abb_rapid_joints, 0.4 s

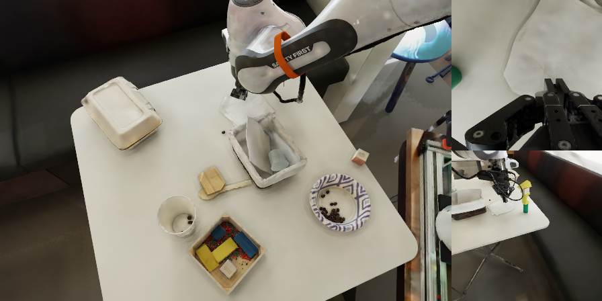R joints -17 40 -3 -99 -1 141 -11, 628 -244 40, 0 -6 -100, 15 99 -6, 8. Camera 518 292 755, 14 -43 -89, -96 -28 -1
MoveAbsJ [-17.4,39.8,-3.3,-99.4,-1.1,140.8,-10.7], vmax, fine, tool0;
g_MoveTo 8.4;

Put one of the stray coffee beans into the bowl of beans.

MoveAbsJ [-15.8,15.7,-2.9,-119.0,-1.5,133.5,-11.2], vmax, fine, tool0;
g_MoveTo 0.3;
